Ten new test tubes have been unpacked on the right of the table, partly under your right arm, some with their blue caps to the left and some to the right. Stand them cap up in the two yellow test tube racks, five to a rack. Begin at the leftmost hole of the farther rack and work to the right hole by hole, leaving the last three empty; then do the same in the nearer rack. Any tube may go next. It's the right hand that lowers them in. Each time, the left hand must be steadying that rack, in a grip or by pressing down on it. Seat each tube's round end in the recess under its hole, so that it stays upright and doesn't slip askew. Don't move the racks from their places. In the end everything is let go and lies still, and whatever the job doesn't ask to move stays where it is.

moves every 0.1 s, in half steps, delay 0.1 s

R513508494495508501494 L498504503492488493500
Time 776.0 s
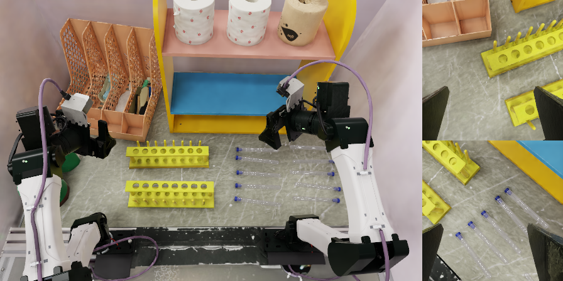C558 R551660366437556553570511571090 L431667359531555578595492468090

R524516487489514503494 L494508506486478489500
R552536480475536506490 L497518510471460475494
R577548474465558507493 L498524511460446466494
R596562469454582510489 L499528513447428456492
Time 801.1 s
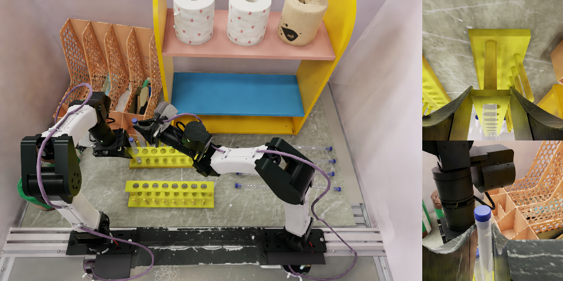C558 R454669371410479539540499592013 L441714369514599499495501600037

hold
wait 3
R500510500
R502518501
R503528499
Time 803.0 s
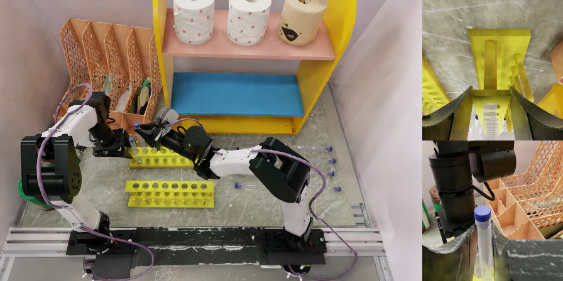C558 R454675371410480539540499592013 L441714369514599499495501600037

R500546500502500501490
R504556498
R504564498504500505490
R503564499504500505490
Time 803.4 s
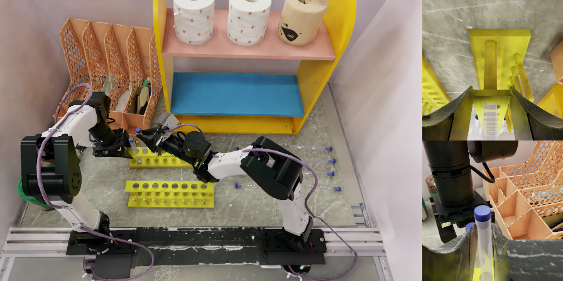C558 R454684371410482539540500592013 L441714369514599499495501600037

R503558499504500505490
R503536499504500505490
R503522499
R501520498
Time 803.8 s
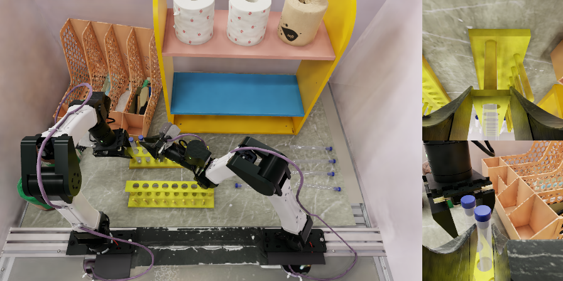C558 R454692371410479539540499592013 L441714369514599499495501600037

R501518498
R500512500
R502510501
R500510500
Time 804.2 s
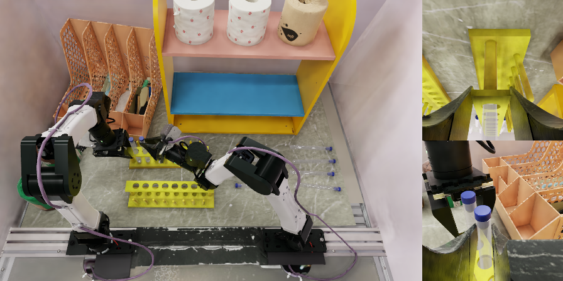C558 R454694371410478539540500592013 L441714369514599499495501600037

R500510500
R500510500
R500510500
R500510500
R500508500
R500510500
R500508500
R499508502
R499508502498500496526
R501508503498500496526
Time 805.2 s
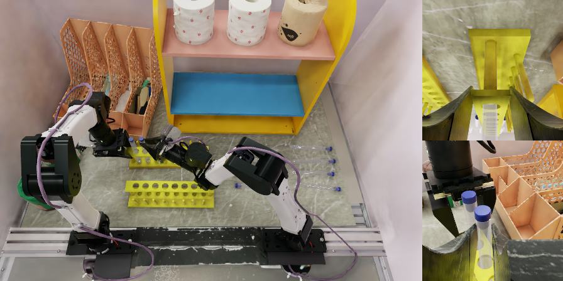C558 R454694371410478538539499592014 L441714369514599499495501600037

R509506496497500493523
R519498493496498491500
R547492480492496479500
R571478471489492468500
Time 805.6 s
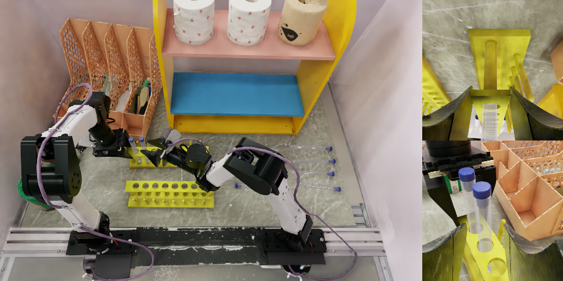C558 R456701370409488539540499592038 L441714369514599499495501600037

R598466470489490453500
R611466478490486443500
R618490483489486433500
R626526478483484424500
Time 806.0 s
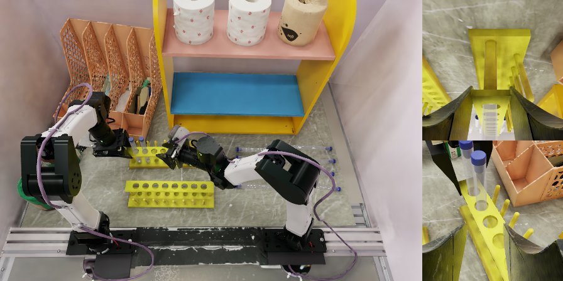C558 R470698367408510538537495593038 L441714369514599499495501600037

R636550468480484418500
R646550464480482418500
R651528458479480422500
R653502455482478429500
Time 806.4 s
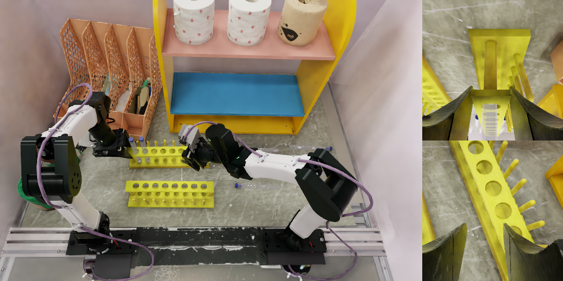C558 R491706364418549531530490595038 L441714369514599499495501600037

R659488446480474432500
R666490434476472432500
R667498426468470429500
R665506420464468429500
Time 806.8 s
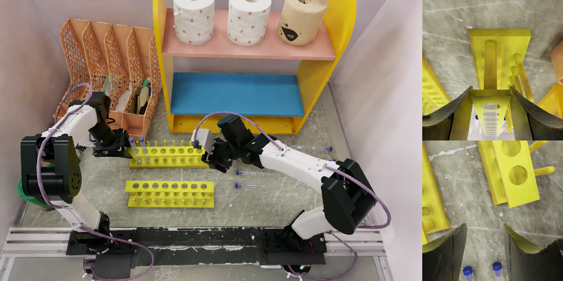C558 R514708359439577519519490598038 L441714369514599499495501600037

R646516429461470432500
R627526441465472434500
R585542460471478447500
R551550477479484462500
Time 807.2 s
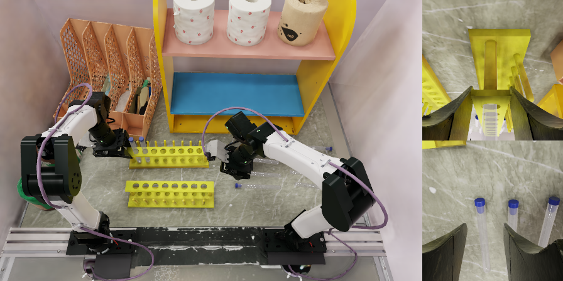C558 R533711351463593500506502600038 L441714369514599499495501600037

R525536489488492481500
R509528494495498492500
R503512495
R499504495
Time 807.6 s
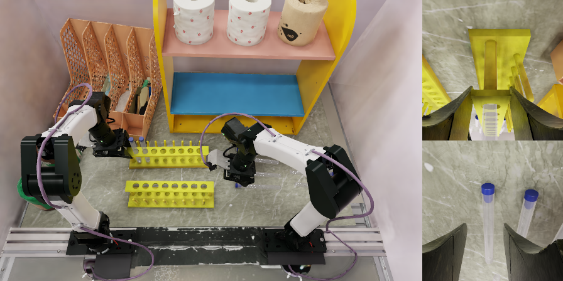C558 R540720348480597489500511599038 L441714369514599499495501600037

R497496498
R497494498
R498494496
R498494496
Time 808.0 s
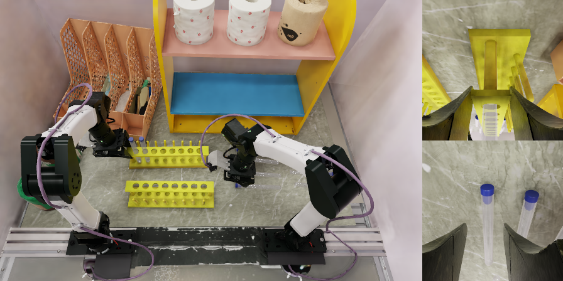C558 R540721348480597489500511599038 L441714369514599499495501600037

R498494496
R498494496
R498496496
R497496498
R497496498
R497496498
R497496498
R492508505501500505500
R488520509505502508500
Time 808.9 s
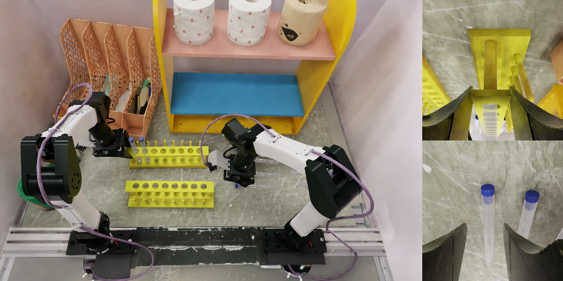C558 R539721348480597489501511599038 L441714369514599499495501600037

R490534508504502505500
R494548506
R496548502
R500550500498500499500
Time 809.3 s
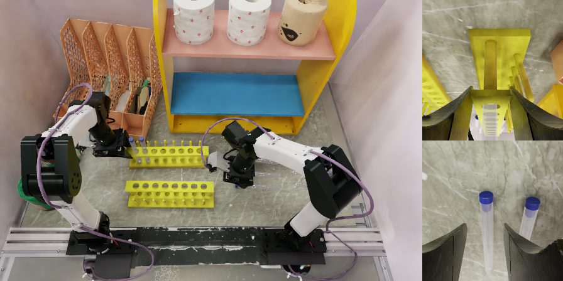C558 R539724348478597491501510599038 L441714369514599499495501600037

R502542497
R502532497497500498500
R502522497
R501516498
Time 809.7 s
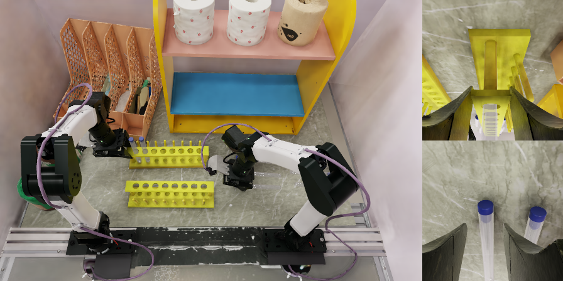C558 R539729348478597490502510599038 L441714369514599499495501600037

R501514498
R502514497
R503514495
R503514495
R505512496
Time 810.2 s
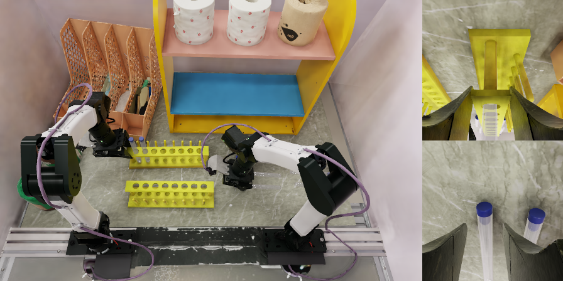C558 R539729348478597490502510599038 L441714369514599499495501600037

R501508498
hold
hold
hold
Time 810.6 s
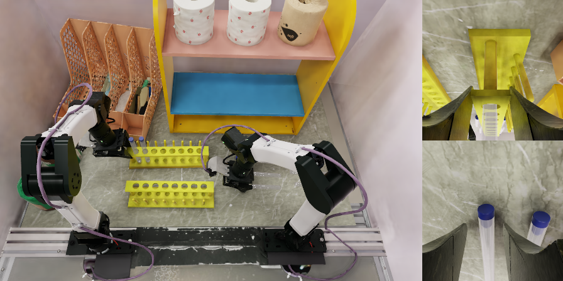C558 R539731347479597489502512599038 L441714369514599499495501600037

R499500502500500500462
R499500502500500500462
R500500500500500500475
R500498500500500500487
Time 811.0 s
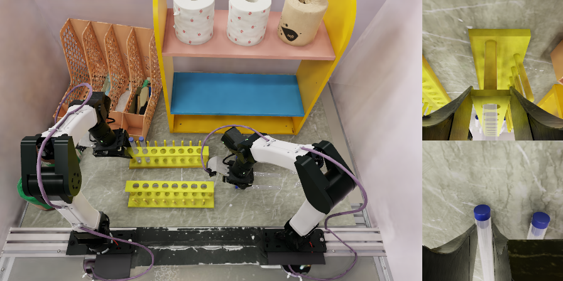C558 R539731348479597489502512599014 L441714369514599499495501600037

R500498500500500500487
R500498500500500500487
R504486493497500498490
R507474488493500496490
R490438497499506506490
R473404507505512519490
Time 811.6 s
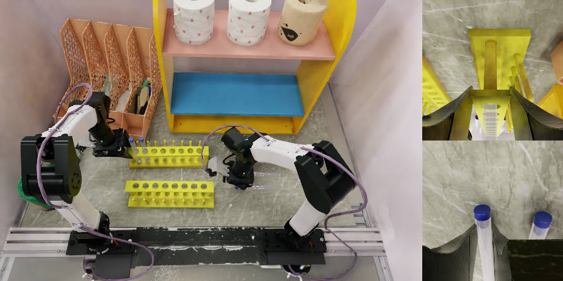C558 R540730347480597487502513599014 L441714369514599499495501600037

R424364536521522546490
R386338557537528567490
R361328563541530579490
R347330564541530583490
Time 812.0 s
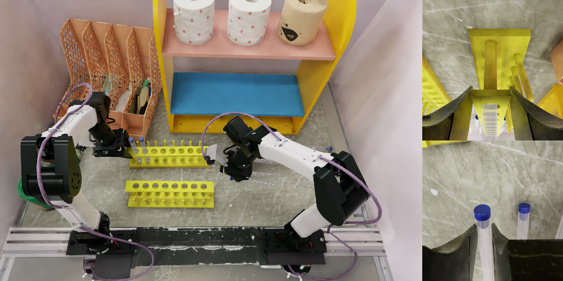C558 R531715350462593498509506599014 L441714369514599499495501600037

R338328563539528587490
R333324563537526590490
R333312563536524594490
R333296563536522599490
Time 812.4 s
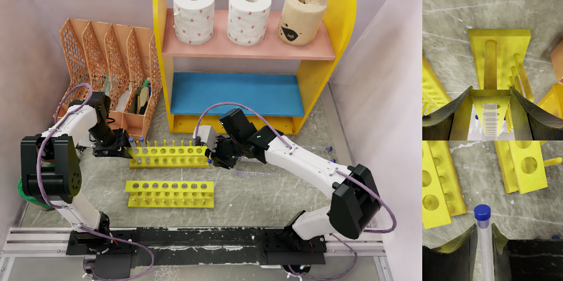C558 R511698356435574517521496598014 L441714369514599499495501600037

R334286561537520604490
R337278560538518607490
R347284559539516610490
R361296561539516610490
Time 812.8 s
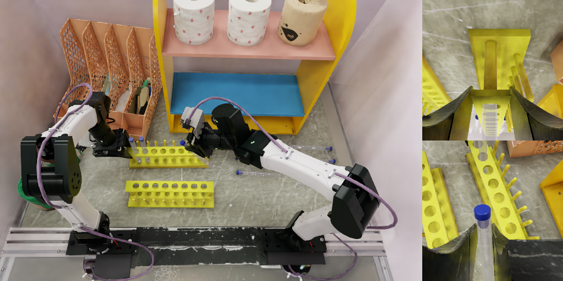C558 R488679361413541528529495596014 L441714369514599499495501600037

R381318557537516604490
R402336550537516602490
R426372542532514590490
R446404535528514578490
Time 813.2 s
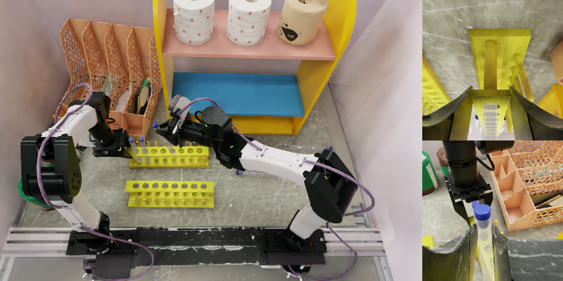C558 R468666367406502533533497594014 L441714369514599499495501600037

R472442527521514557490
R489472519515512542490
R502494513507510523490
R507510511502510513490
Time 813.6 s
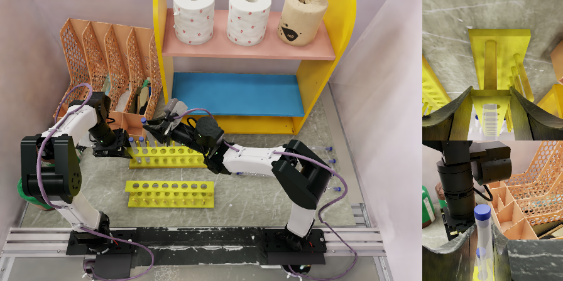C558 R461667370408484535536498593014 L441714369514599499495501600037

R508500510501510510490
R508486510503508511490
R508474510504508512490
R508468510504508512490
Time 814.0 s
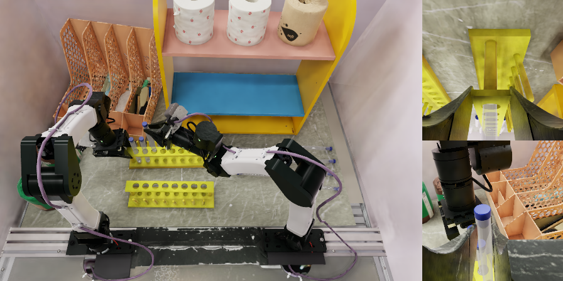C558 R461672370408484536536499593014 L441714369514599499495501600037

R508470510504508512490
R508470510504508512490
R506472509505508510490
R506478506505506508490
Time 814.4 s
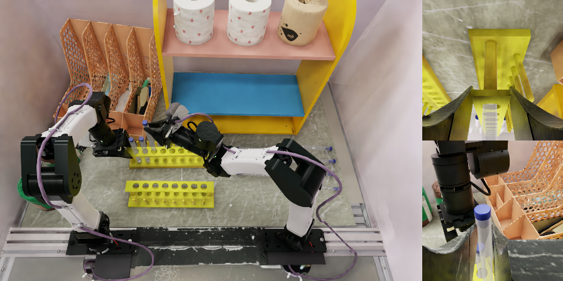C558 R461670371409482537538499593014 L441714369514599499495501600037

R505486503502504504490
R502494501
hold
hold
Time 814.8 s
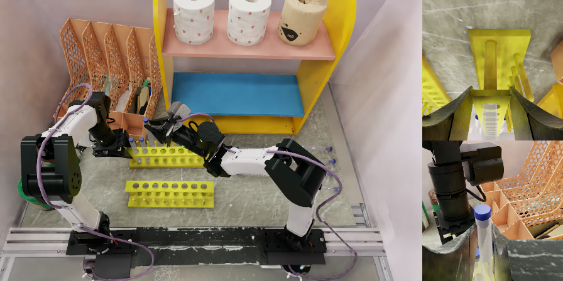C558 R462669372411479539540499591014 L441714369514599499495501600037

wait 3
R498504496
R496512495502498501490
R497522493
R499530495
R498530499
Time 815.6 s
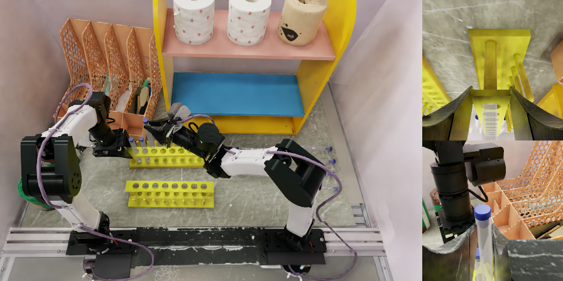C558 R462669371411478539540499592014 L441714369514599499495501600037

R496526502
R496516502
R496510502
R496512502
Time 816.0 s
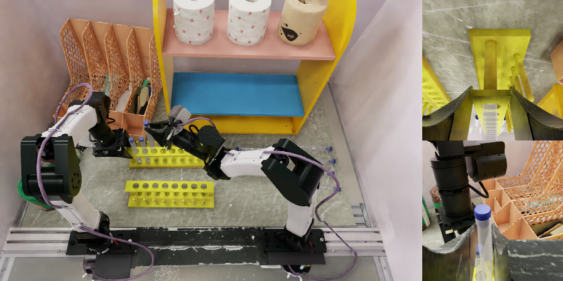C558 R462671371411477538540499592014 L441714369514599499495501600037

R496514502
R495520504498500496490
R495524504496500495490
R495526504496500495490
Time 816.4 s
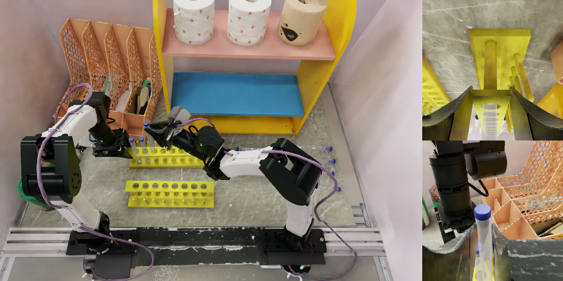C558 R462672371410478539540499592014 L441714369514599499495501600037

R493530503496500495490
R496540502499500497490
R500548500502500501490
R504560498
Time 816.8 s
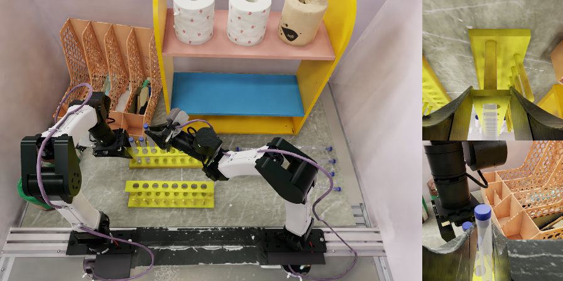C558 R461677372410480539540500592014 L441714369514599499495501600037

R505566496504500505490
R504560498503500507490
R502552497505500508490
R501532498503500507490
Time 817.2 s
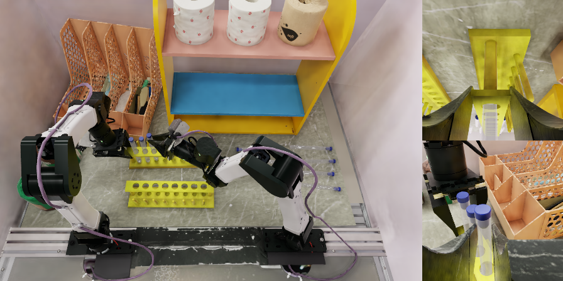C558 R461691371410482539540500592014 L441714369514599499495501600037

R501518498504500505490
R503510499
R503504499
R501504498
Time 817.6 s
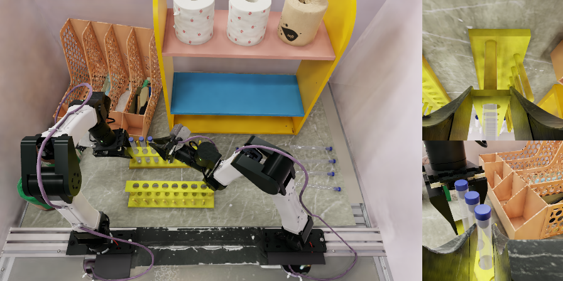C558 R462694371410479539540499592014 L441714369514599499495501600037

R500504500
R500504500
R500504500
R500504500
R500504500
R500504500
R500504500
R500504500
R500504500
R500504500
R500504500498500499523
R500504500498500499523
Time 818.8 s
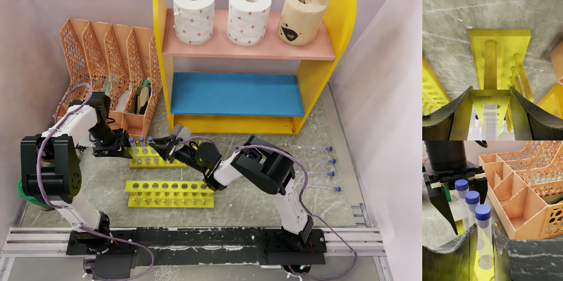C558 R462694371410479539540499592014 L441714369514599499495501600037

R508504495498500496521
R516500493495498492500
R541500487494498480500
R561490483491496469500
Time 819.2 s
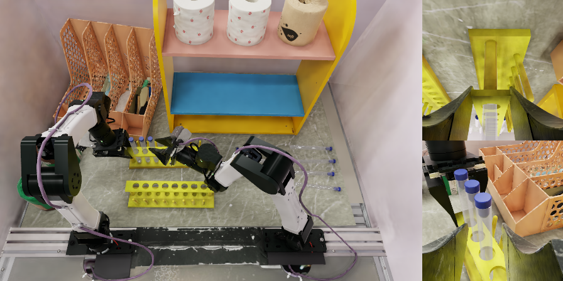C558 R463698370409484539540500592035 L441714369514599499495501600037

R586480493492494455500
R599480513492494444500
R608502530491496434500
R611536530487496424500
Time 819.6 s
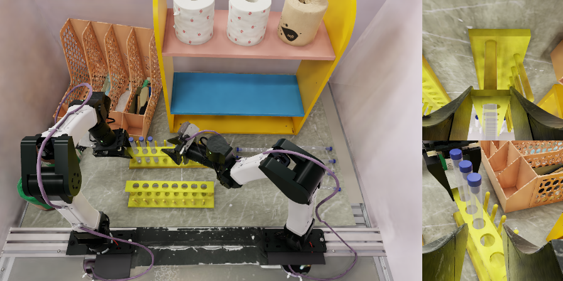C558 R475694370408502540539495592035 L441714369514599499495501600037

R611552521486492419500
R612542519487490422500
R620522514488488423500
R629508510490486424500
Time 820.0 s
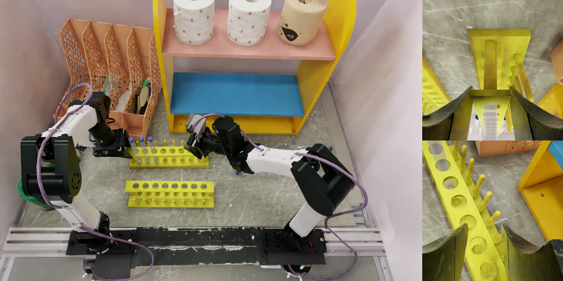C558 R492702376416538539537487592035 L441714369514599499495501600037

R642506502486482423500
R652508492482478421500
R664514485476474420500
R670516479473472418500
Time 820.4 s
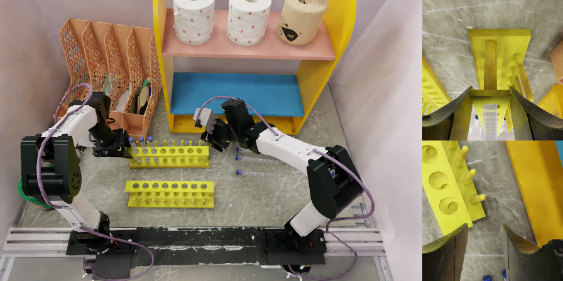C558 R511704381433567533526480594035 L441714369514599499495501600037

R673528485465470415500
R674544491458470411500
R656556501456474418500
R637556506461478425500
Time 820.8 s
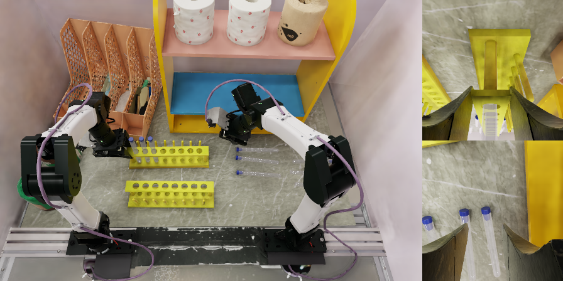C558 R533708384461591517509486599035 L441714369514599499495501600037

R595552506470484445500
R559546510482488461500
R531532503489494479500
R517520499492498490500
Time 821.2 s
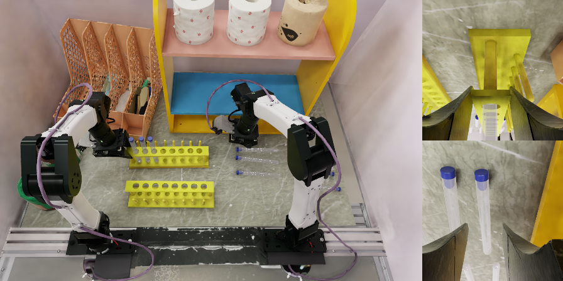C558 R546720386486599501499499600035 L441714369514599499495501600037

R509502496
R508494495
R508492495
R509492494
R509492494
R509492494
R506492494
R505492496
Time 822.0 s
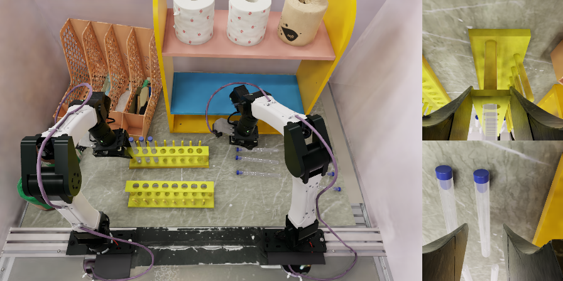C558 R547722386489599499498500600035 L441714369514599499495501600037

R504492498
R501492498
R499494502
R497496501
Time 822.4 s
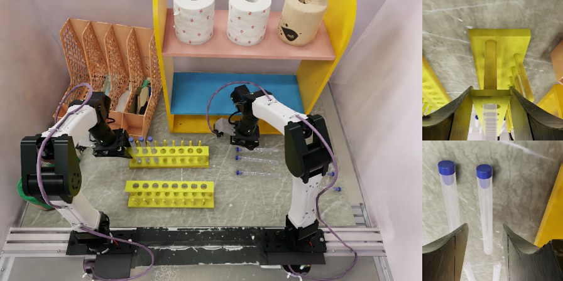C558 R548722385490599498498502600035 L441714369514599499495501600037

R497498501
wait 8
R494510506503500502500
R491520511507500504500
R492534509505500503500
R495548504
